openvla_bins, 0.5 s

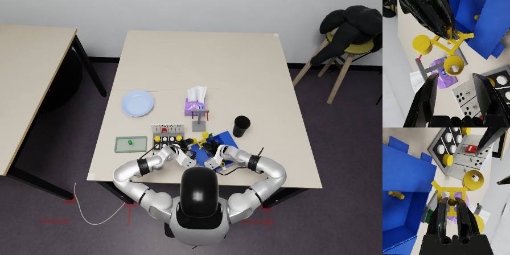R 61 86 1030, -66 -17 73, -46 -68 -57, 10. L -7 77 1005, 54 -20 82, -45 75 48, 43. Camera 1077, 1 -48 -87

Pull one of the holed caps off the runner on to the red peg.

128 128 128 128 128 128 0 142 121 150 127 123 121 121
